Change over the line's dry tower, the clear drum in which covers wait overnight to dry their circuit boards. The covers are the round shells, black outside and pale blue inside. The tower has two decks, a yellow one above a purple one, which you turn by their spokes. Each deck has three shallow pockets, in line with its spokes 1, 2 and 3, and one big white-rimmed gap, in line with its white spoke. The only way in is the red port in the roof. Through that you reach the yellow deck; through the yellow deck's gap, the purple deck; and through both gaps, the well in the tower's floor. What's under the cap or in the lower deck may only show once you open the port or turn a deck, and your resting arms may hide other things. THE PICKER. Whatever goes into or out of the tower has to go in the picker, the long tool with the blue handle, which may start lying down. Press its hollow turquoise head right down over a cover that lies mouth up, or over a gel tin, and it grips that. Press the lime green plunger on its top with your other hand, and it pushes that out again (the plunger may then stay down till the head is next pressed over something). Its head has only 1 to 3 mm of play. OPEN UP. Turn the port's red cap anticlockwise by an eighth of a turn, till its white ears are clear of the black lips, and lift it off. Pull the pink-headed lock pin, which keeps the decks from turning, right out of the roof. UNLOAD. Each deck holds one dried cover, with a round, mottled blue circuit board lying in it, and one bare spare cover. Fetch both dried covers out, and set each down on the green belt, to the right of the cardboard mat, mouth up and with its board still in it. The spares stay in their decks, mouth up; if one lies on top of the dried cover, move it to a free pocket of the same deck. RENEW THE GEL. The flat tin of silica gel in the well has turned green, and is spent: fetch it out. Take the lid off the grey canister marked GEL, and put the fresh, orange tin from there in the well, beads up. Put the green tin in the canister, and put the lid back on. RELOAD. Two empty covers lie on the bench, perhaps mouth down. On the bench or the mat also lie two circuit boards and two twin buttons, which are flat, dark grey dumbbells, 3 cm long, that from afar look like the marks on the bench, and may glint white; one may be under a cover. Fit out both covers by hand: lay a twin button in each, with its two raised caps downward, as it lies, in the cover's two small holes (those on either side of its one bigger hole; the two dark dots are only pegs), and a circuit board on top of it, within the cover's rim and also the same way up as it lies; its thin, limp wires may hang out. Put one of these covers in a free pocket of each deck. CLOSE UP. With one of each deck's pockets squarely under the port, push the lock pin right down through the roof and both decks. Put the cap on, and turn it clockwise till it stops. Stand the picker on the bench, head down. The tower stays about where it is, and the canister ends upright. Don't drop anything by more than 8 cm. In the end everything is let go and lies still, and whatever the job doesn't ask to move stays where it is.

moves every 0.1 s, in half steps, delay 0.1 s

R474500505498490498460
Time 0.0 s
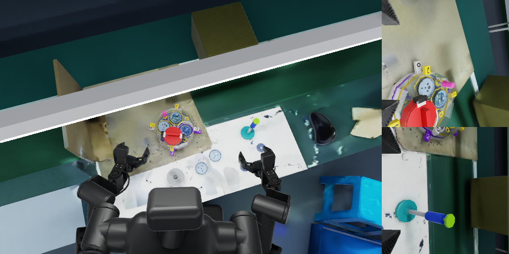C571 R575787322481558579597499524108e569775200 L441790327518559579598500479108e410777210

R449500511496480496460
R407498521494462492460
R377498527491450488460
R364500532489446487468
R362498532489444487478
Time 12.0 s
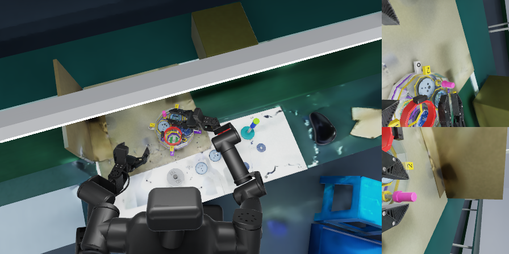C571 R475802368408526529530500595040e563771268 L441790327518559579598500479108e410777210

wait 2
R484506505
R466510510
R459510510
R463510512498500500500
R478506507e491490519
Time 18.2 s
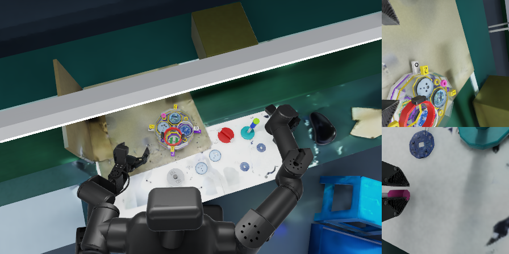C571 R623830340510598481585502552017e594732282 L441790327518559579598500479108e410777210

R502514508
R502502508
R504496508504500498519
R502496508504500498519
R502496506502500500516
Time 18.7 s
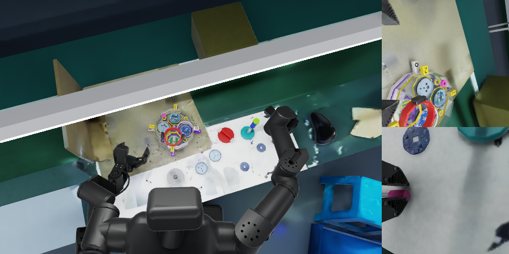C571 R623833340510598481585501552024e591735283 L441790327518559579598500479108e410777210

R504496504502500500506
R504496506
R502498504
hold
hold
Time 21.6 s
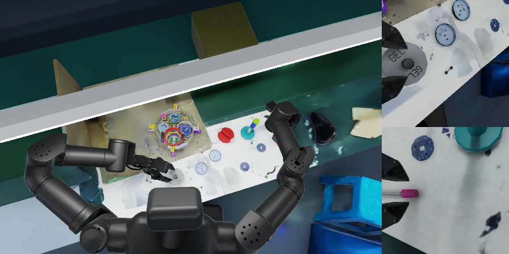C571 R622823342510598482585501552034e595730282 L482811292556582486476500403045e380706286

hold
hold
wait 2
L512512499
L522526497
L524530491
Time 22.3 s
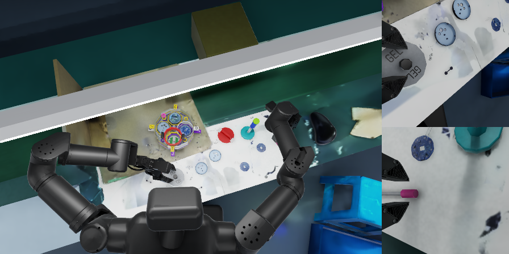C571 R622823343510598482585501552034e595730282 L483814292556582487476500403045e382707288

L520530491
L512518493
L504506496
L500500500502500498460
L500500500502500500460
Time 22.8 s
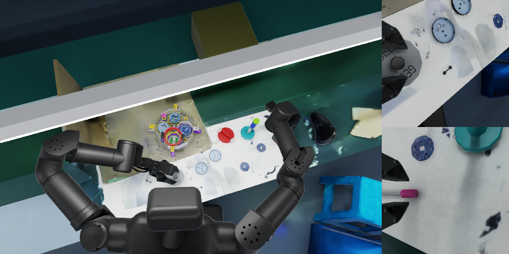C571 R622823343510598482585501552034e595730282 L487818291556582486476500403045e386711292

L498500498500500500465
L498500500500500500481
L498500500500500500481
L498500500500500500481
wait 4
L500490500
L500478500
L498452494500502500490
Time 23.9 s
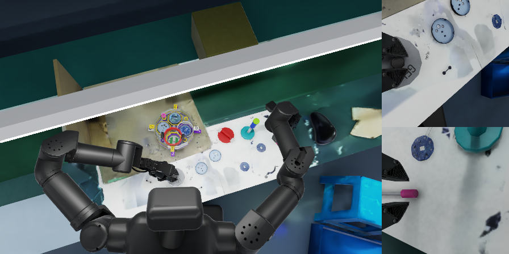C571 R622823343510598482585501552034e595730282 L486817291556582486476501403020e385710291

L495432490500504500490
L474438455500518498490
L448454421502530498490
L432486398500534500490
L430508390500536500490
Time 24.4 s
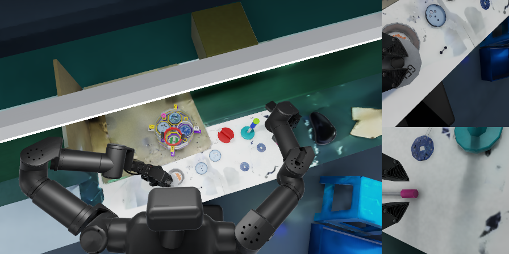C571 R622823343510598482585501552034e595730282 L478806279553582478460501408020e377704282

L445558413498526500490
L465594438496516498490
L476602461496508502490
L487590475496504502490
L497562488
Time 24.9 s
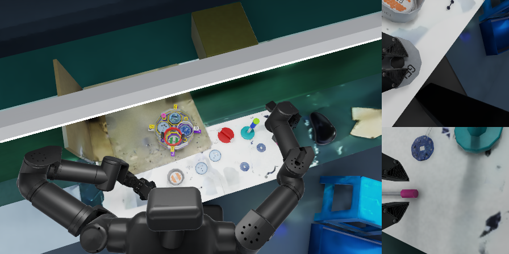C571 R622823343510598482585501552034e595730282 L467823264548582469445501417020e374710279

L500542494
L504518498
L504506498
L502500500500500500521
L502500500500500500521
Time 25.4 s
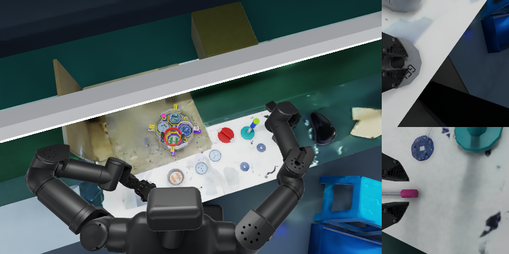C571 R622823343510598482585501552034e595730282 L467830262548582468444500417020e377715282

L502500500500500500518
L502500500500500500507
hold
hold
hold
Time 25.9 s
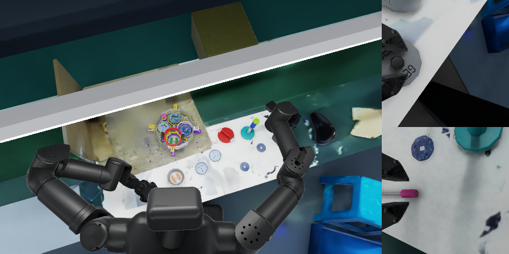C571 R622823343510598482585501552034e595730282 L467830263548582468444500417039e376715282

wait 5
L488480509
L477460515
L470458532498474508507
L468462542497450518507
L476476537495440522505
L486486535493436524500
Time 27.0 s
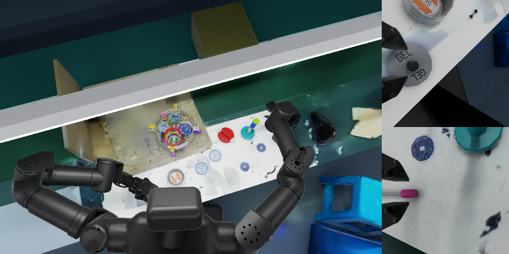C571 R622823343510598482585501552034e595730282 L461823267547585474460494408044e369710273

L486492531493436524500
L486494531495436524500
L486496531493436524500
L486496533493436524500
L484498537493436526500
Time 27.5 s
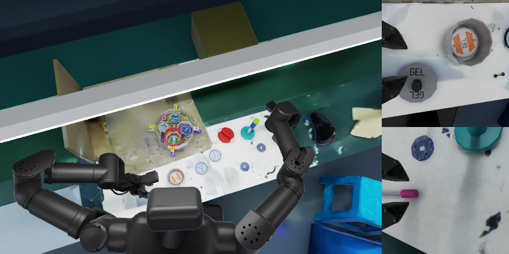C571 R622823343510598482585501552034e595730282 L456821276533594495529485405045e370712274

L484498535493436526500
L484498535493436526500
L482500533493434526500
L482514533493436524500
L482530529493438522500
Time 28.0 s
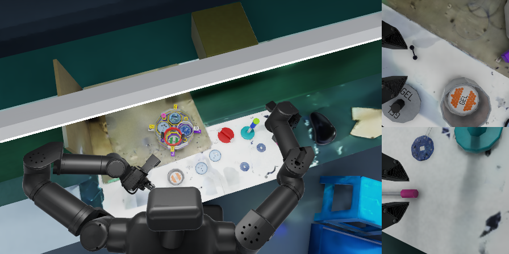C571 R622823343510598482585501552034e595730282 L452820284509600502580494441045e375713281

L489542517497462514500
L496550504498488506500
L498532498
L498512498
hold
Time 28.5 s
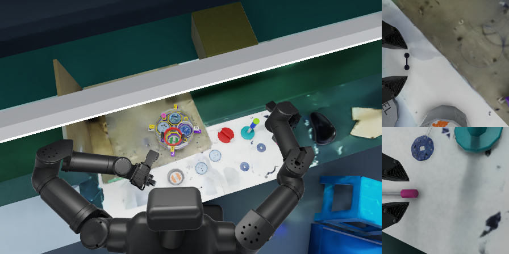C571 R622823343510598482585501552034e595730282 L450828286500600500592500460045e379718285

L498502502
L498502504
hold
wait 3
L498512500
L496526502
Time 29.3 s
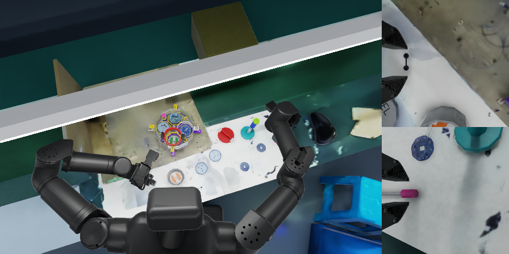C571 R622823343510598482585501552034e595730282 L450829287500600501592500460045e380718285

L496530498
L498528498
L500516498
L500506498
L500500498500500500484
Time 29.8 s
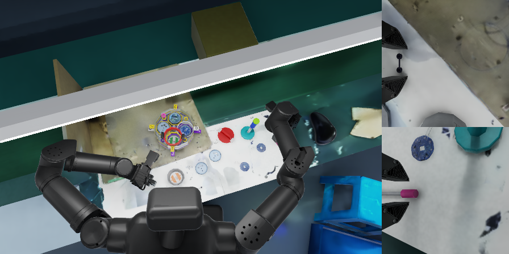C571 R622823343510598482585501552034e595730282 L449834287500600501592501460045e381721286

L500500498500500500484
L500500498500500500487
L500500498500500500495
hold
hold
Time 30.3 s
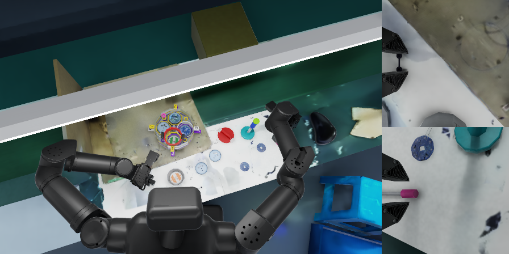C571 R622823343510598482585501552034e595730282 L449834287500600501592501460031e381721286

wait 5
L500474502
L502450502500498500500
L545430518500484498500
L584424529502472498500
L610424538504468498500
L614428534502466498500
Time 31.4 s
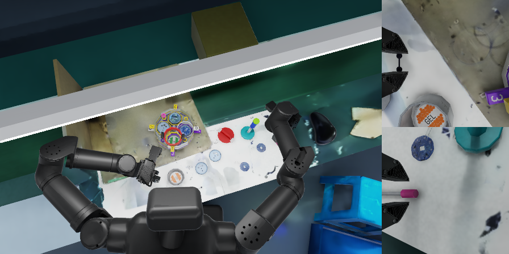C571 R622823343510598482585501552034e595730282 L459821290499600500597501475031e385718290

L622444533502464498500
L628458535502462498500
L632488535500460498500
L632512535500460498500
L626538531500460498500
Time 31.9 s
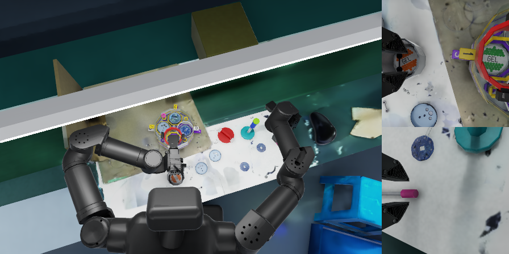C571 R622823343510598482585501552034e595730282 L486811298499600501600501507031e406721303

L622552529500462498500
L605560524498466500500
L593562521498470500500
L557556513498482498500e555566475
L526550503500492498500e523560475
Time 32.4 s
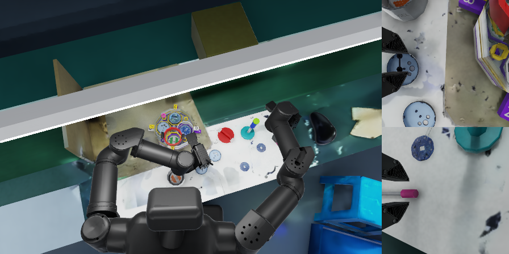C571 R622823343510598482585501552034e595730282 L516825306499600501592500539031e435736305

L508532496
L506510496
L506500502
L504498502
L504498502
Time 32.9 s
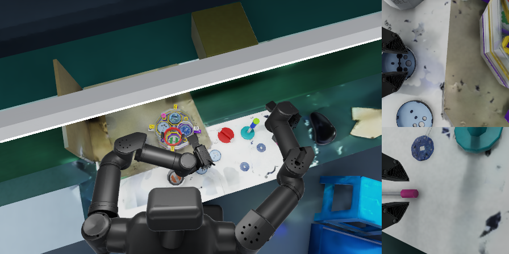C571 R622823343510598482585501552034e595730282 L517830306500600500591500542031e437743302

hold
hold
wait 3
L498504502
L498510502498500500500
L496508502
